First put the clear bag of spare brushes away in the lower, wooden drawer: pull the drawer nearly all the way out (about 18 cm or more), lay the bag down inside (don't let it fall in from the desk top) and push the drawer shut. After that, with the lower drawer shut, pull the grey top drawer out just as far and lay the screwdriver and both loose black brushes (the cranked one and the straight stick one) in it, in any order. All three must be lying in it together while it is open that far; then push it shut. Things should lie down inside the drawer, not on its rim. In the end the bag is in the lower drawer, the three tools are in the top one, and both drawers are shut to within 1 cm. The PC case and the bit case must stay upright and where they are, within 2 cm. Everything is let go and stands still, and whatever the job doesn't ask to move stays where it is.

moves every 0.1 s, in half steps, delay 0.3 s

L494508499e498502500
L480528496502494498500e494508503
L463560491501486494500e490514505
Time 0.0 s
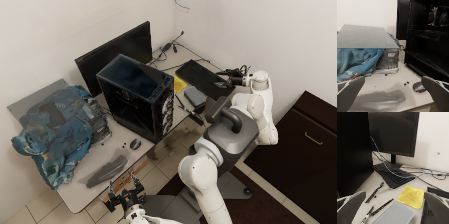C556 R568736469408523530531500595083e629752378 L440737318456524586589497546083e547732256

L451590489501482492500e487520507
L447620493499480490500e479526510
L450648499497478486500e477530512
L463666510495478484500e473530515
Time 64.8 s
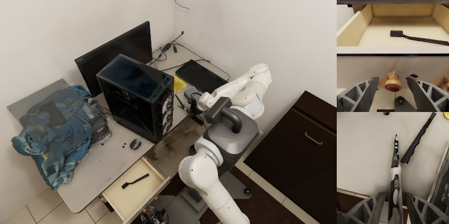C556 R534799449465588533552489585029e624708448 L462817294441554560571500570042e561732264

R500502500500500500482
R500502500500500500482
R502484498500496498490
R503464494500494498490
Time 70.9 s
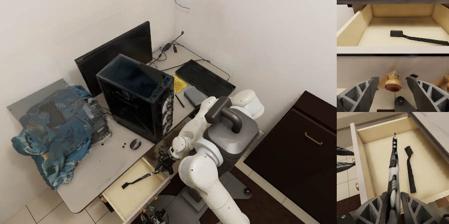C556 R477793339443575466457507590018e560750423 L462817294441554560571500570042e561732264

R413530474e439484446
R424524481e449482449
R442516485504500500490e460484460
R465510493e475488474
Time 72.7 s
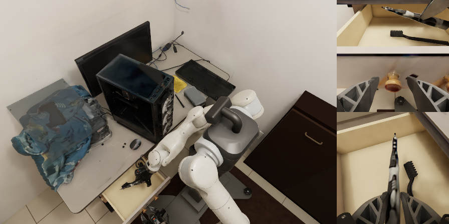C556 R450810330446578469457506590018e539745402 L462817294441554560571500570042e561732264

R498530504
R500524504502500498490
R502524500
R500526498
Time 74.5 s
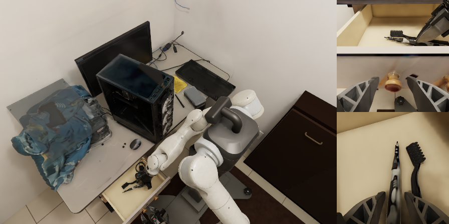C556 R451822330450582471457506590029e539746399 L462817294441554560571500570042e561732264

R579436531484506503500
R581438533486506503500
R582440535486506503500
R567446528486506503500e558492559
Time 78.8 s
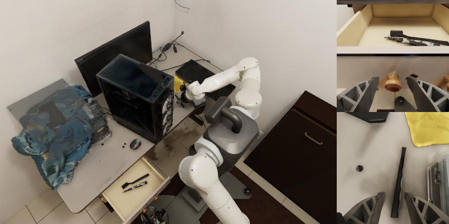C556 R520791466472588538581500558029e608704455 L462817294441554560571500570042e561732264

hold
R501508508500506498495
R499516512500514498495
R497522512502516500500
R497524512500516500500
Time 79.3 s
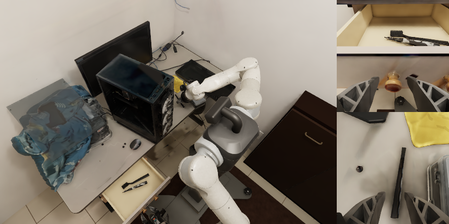C556 R520791466473588538582500557028e607704456 L462817294441554560571500570042e561732264

R499524512500514500500
R497524514500508500500
R495526513
R495528513
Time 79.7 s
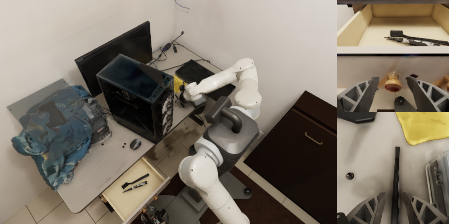C556 R519795469477588541588501548026e604706456 L462817294441554560571500570042e561732264

R497522508
R500510504502500498474
R500504500500500498474
R504504500500500498488
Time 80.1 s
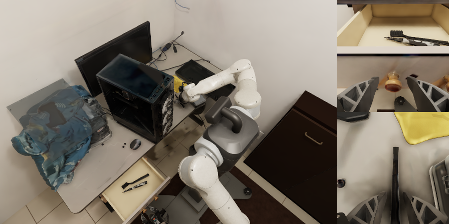C556 R518800471478588541589501546026e602708456 L462817294441554560571500570042e561732264

R504504500500500498490
R504504500500500498490
R504504500500500498490
R506486495500498500490
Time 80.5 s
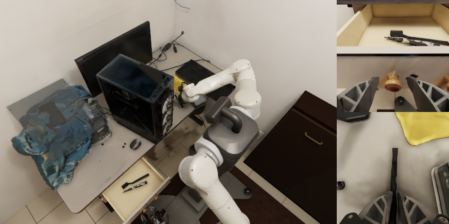C556 R518800472478588542589501546010e601708456 L462817294441554560571500570042e561732264

R507466493500494500490
R507462485500480500491
R506470479500470500490
R512478473500466500490
R511478471500466502491
R511478471500466502491
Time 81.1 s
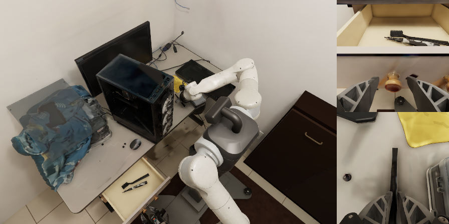C556 R519795469475589539583500555010e606705456 L462817294441554560571500570042e561732264

R512478473500466500491
R512480473500468500491
R512478473500468502491
R513478471500466502491
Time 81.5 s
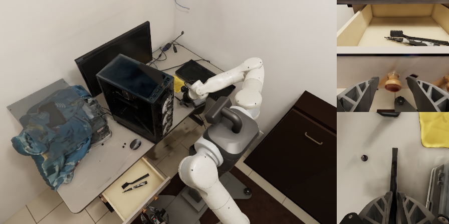C556 R522791464465588531567500575010e615702453 L462817294441554560571500570042e561732264

R513478473500466500491
R512480473500466500491
R510478475500468502491
R510482479500474500491
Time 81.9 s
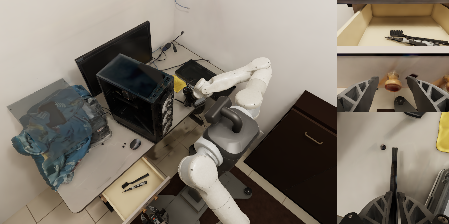C556 R525787458459588521546500589010e623699450 L462817294441554560571500570042e561732264

R506484483500478500491
R501488490500488502491
R500494498
hold
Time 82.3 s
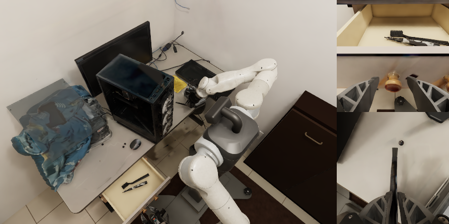C556 R528784453455589511525500597010e628698446 L462817294441554560571500570042e561732264

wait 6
R507528423485486493491e489506507
R533566278460460482491e468518521
R554566238452454480491e464522521
R539530358473476488491e483514510
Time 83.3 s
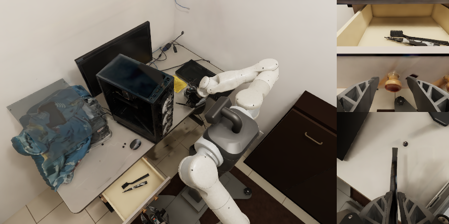C556 R528784450455589508520501598010e629698446 L462817294441554560571500570042e561732264

R511506471494494497491
hold
hold
R502504500
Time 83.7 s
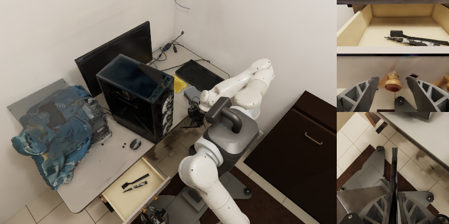C556 R534793414464591479500523597010e624700449 L462817294441554560571500570042e561732264

R502504500
hold
R496504496e492504505
R480508484502492502491e473514515
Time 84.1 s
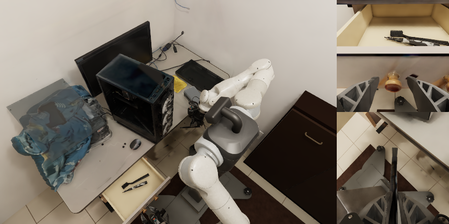C556 R534793414464591478500523597010e624701449 L462817294441554560571500570042e561732264

R458514462503482506491e448530523
R438518436501476510491e424548527
R423518407497474514491e408564523
R410510380494474517491e397580512
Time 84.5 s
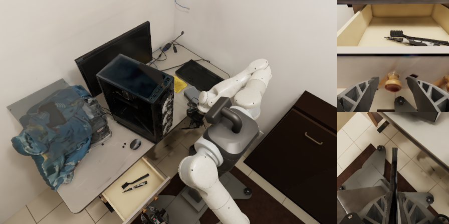C556 R531794412465591478495522597010e619703451 L462817294441554560571500570042e561732264

R404498358488476521491e393594494
R401482343484480526491e399600473
R408468338480486524491e408600456
R419454345476490522491e421592445
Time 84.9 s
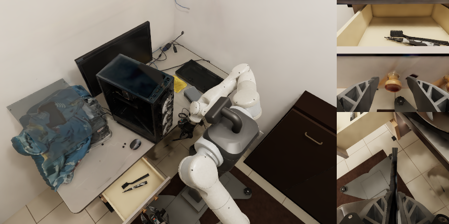C556 R514796391459586469474522594010e601717454 L462817294441554560571500570042e561732264

R433450370478496520491e438576444
R451454402481500514491e455558450
R472470440489500507491e475534468
R488488479e491514487
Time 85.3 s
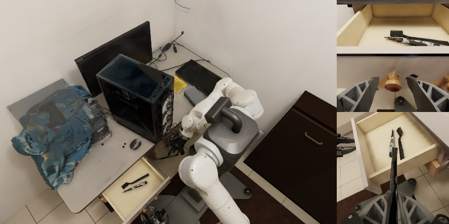C556 R496789360449573454461529587010e583735446 L462817294441554560571500570042e561732264

R496498496
hold
hold
hold
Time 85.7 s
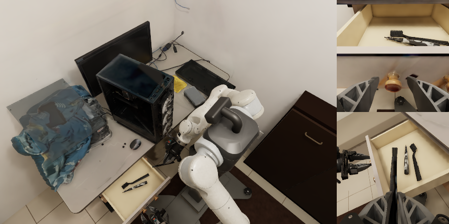C556 R491784349446567449459533585010e577742440 L462817294441554560571500570042e561732264

R494504499e496502496
R475514492e483510488
R452526480498500502491e465518473
R431536472e450524459
R418544464500504502491e439528446
R409546454e431528432
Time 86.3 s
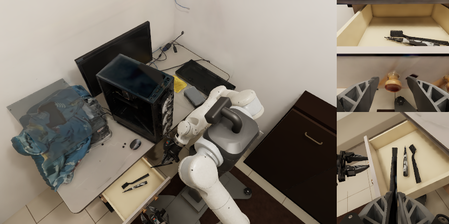C556 R487786348445566449459532585010e574744437 L462817294441554560571500570042e561732264

R412546444e431524424
R414544442e432516420
R422538439e438510419
R434530442e449504424
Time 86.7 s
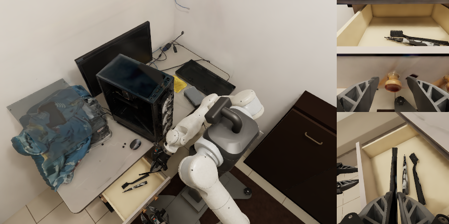C556 R469794339444565449459531586010e562749426 L462817294441554560571500570042e561732264

R449524449e460500433
R464516461502500500491e471498450
R480510476e483498469
R493504491e495500488
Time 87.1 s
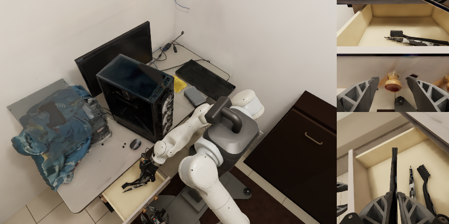C556 R454801326444565449460531586010e550751410 L462817294441554560571500570042e561732264

hold
hold
hold
hold
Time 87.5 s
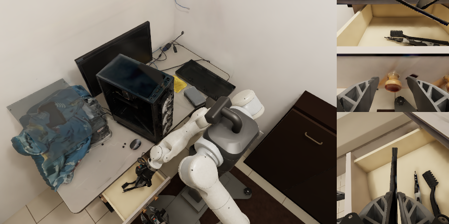C556 R451802322444566450460531586010e546751404 L462817294441554560571500570042e561732264

R500512500500498498491
R500524500502498496491
R500530502504500496491
R500528500502498496491
R500528500502498496491
R498530502504498496491
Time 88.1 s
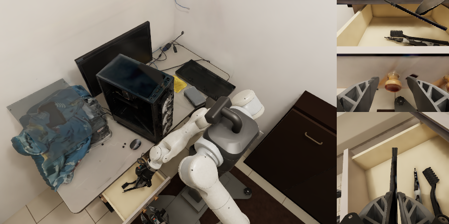C556 R451806322445567450460531586010e546750403 L462817294441554560571500570042e561732264

R500528500504498496491
R498528502504498496491
R498528500
R498530500502500496491
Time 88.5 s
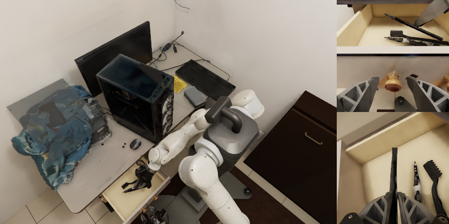C556 R451812322449570450459531586010e544750401 L462817294441554560571500570042e561732264

R500524500
R500522500
R500526500
R502530500
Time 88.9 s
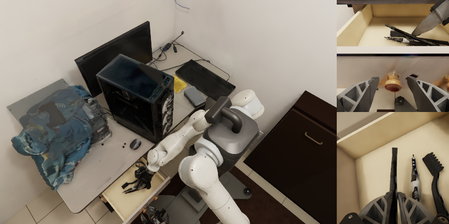C556 R451817322451572451460531586010e543749399 L462817294441554560571500570042e561732264

R502530500
R502518500502500500514
R502506500502500500513
R500502500500498500509
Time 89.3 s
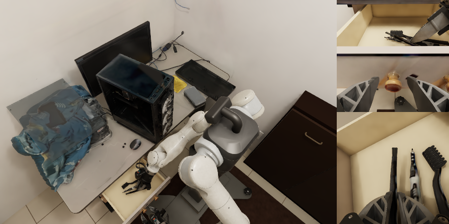C556 R451822322451572451460532586010e542749397 L462817294441554560571500570042e561732264

hold
hold
hold
R504468502500500500508
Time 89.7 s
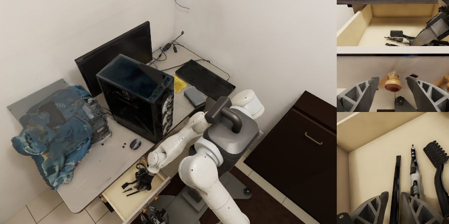C556 R451824322452572451459532586021e542749396 L462817294441554560571500570042e561732264

R509438505500502500508
R532426525494504505505
R558428545489508507500
R576438557486510505500
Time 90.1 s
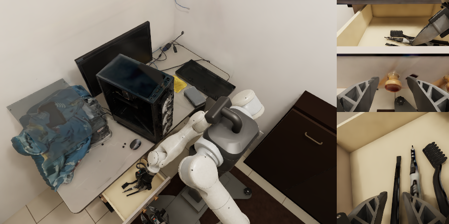C556 R452821323452573451460531586026e544750399 L462817294441554560571500570042e561732264

R579434549487508507500
R577434551489508507500
R577434551487508507500
R564444544488508505500
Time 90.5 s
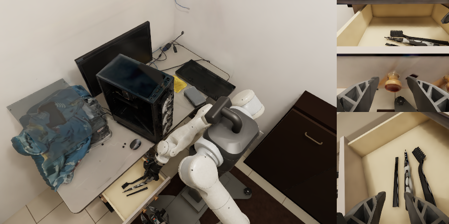C556 R463807333445567450464535587029e558754414 L462817294441554560571500570042e561732264

R556456537492506503500
R528474517494504503500
R509492505
hold
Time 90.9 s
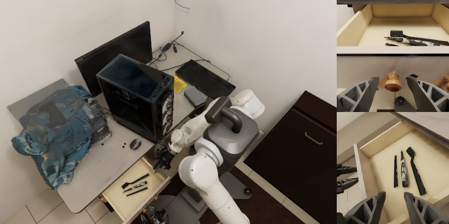C556 R478795343440562449468540586029e575754426 L462817294441554560571500570042e561732264

hold
hold
hold
hold
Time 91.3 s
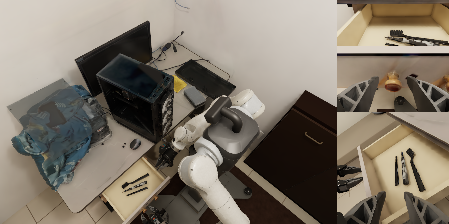C556 R480793345439560449468541586029e579753428 L462817294441554560571500570042e561732264

hold
L493500509
L484500518
L478498524
L478498524
L480498522
L476496526
L475494529
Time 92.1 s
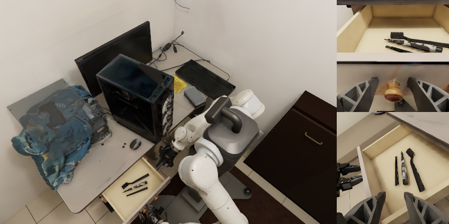C556 R480793345439560449468541586029e579753428 L459818297441555559571500571042e559734265

L475494529
L475494529
L475494529
L475494529
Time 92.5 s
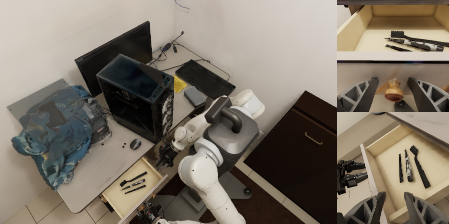C556 R480793345439560449469541586029e579753428 L455818300441555559571500570042e558735265

L475494529
L478494524
L478494524
L476494526
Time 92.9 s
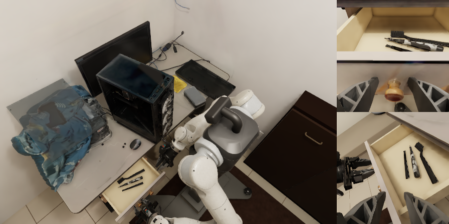C556 R480793345439560449469541586029e579753428 L450818305441555559571500570042e555738265

L475494529
L475494529
L475494529
L475494529
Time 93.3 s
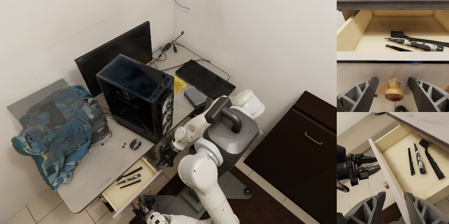C556 R480793345439560449468541586029e579753428 L447818308441555559571500570042e553740266

L475494529
L480494524
L480492524
L476492526
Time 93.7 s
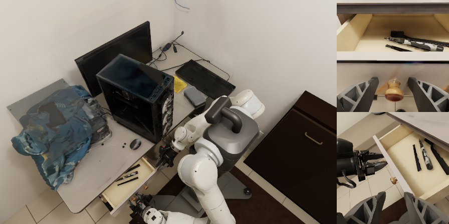C556 R480793345439560449468541586029e579753428 L443818313441555559571500570042e550743267

L475492529
L475492529
L475492529
L475492529
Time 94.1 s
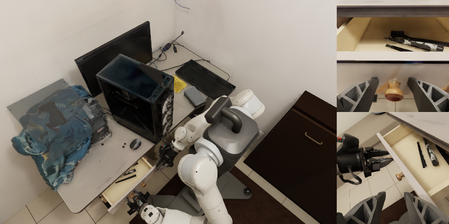C556 R480793345439560449468541586029e579753428 L439818316441555559571500570042e547745268

L475492529
L478492524
L478492524
L474492527
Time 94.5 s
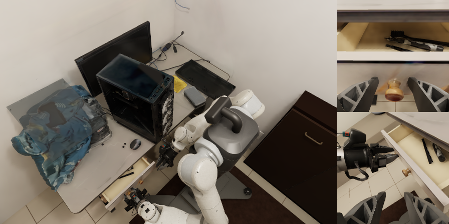C556 R480793345439560449468541586029e579753428 L435818321441555559571500570042e543748269

L475492529
L474492527
L476492526
L478492524
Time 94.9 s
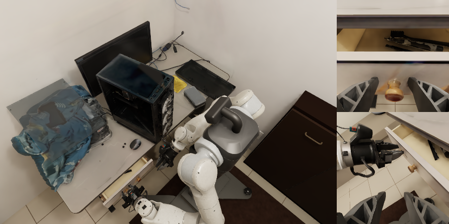C556 R480793345439560449468541586029e579753428 L431818325441555559571500570042e540750270

L480492522
L482492520
L482492520
L485492515
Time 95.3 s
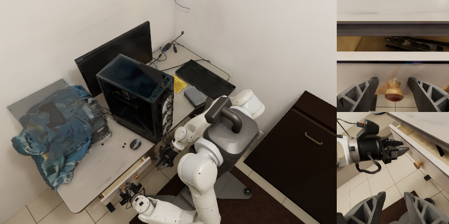C556 R480793345439560449468541586029e579753428 L428818328441555559571500570042e537752272

L487492515
L487492515
L487492515
L487492513
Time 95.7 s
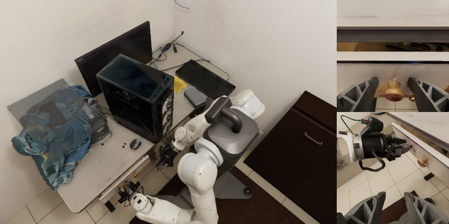C556 R480793345439560449468541586029e579753428 L425818331441555559571500570042e534754273

L487492513
L487492513
L489492513
L489492513
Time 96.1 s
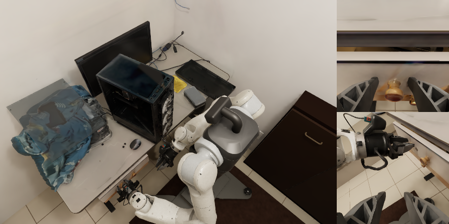C556 R480793345439560449468541586029e579753428 L424818332441555559571500570042e533754274

L489492513
L489492513
L489492513
L489492513
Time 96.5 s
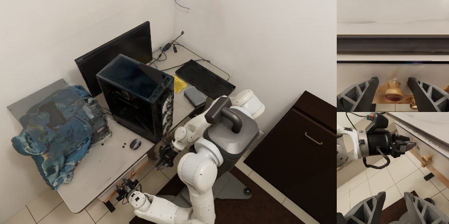C556 R480793345439560449468541586029e579753428 L422818334441555559571500570042e532755274

L487492513
L487492513
L489492511
L493492509
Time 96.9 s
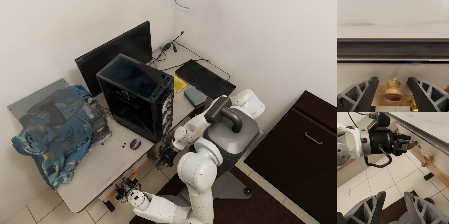C556 R480793345439560449468541586029e579753428 L421818335441555559571500570042e531756275

L495492507
L495492507
L495492507
L495492507
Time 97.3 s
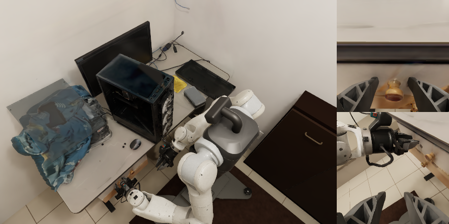C556 R480793345439560449468541586029e579753428 L421818335442555559571500570042e530756275

L495492507
L495492507
L495492507
L504476498
L515462487
L527450471
L537446464
L531450469
L526458475
L513478487
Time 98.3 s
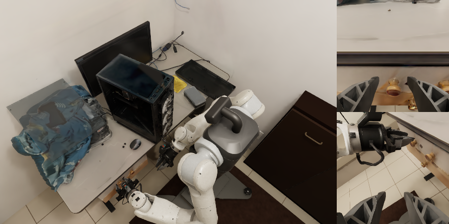C556 R480793345439560449468541586029e579753428 L425809330441554560571500570042e536752271

L504492498
hold
hold
hold
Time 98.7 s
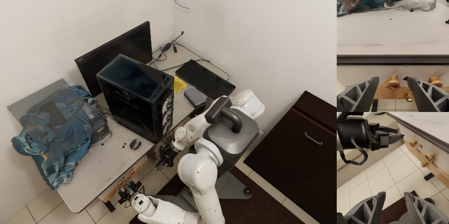C556 R480793345439560449468541586029e579753428 L428804327441554560571500570042e541749268

hold
hold
hold
hold
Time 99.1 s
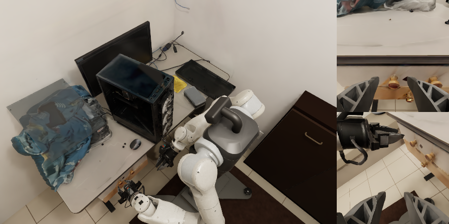C556 R480793345439560449468541586029e579753428 L429803327441554560571500570042e541749268

hold
hold
hold
hold
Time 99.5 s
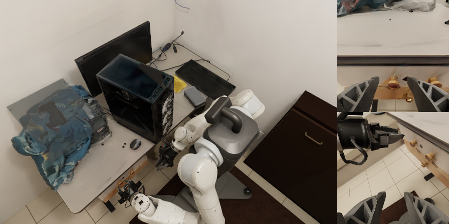C556 R480793345439560449468541586029e579753428 L429803327441554560571500570042e541749268

hold
hold
hold
hold
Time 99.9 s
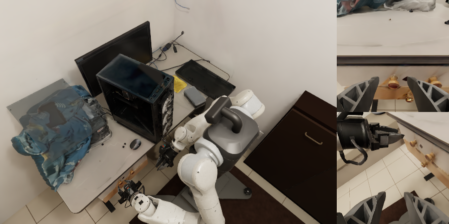C556 R480793345439560449468541586029e579753428 L429803327441554560571500570042e541749268

done
